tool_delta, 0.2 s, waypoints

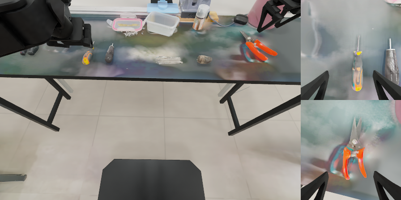R 419 273 450, -3 100 8, 94 0 35, 77. L -235 305 383, -2 91 42, 100 1 1, 77. Base. Camera 363, 1 87 49, 100 -2 0

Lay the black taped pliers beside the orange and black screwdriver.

R500500500500500500501 L501485497499499501502 B500500500
